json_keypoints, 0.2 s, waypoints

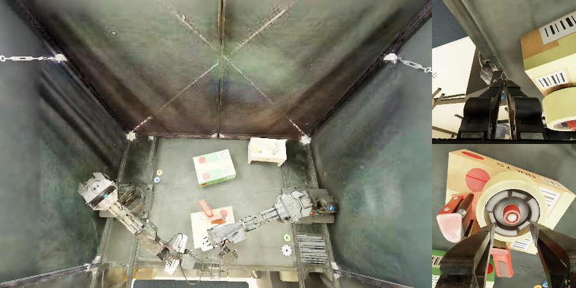R -168 3 180, 0 0 -100, -52 86 0, 42. L -255 128 122, -18 -47 -87, 94 -35 0, 0. Camera -175 8 1137, 44 0 -90, 2 -100 1
{"right": {"points": [-167.8, 3.0, 300.4, -152.3, -23.7, 180.4, -184.1, 29.3, 180.4]}, "left": {"points": [-233.8, 184.0, 226.2, -245.5, 124.5, 122.2, -264.2, 131.5, 122.2]}}

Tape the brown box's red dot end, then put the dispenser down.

{"right": {"points": [-168.1, 3.3, 285.8, -154.0, -22.8, 165.6, -184.7, 30.0, 166.1]}, "left": {"points": [-234.2, 183.1, 226.6, -245.6, 123.6, 122.5, -264.4, 130.4, 122.6]}}
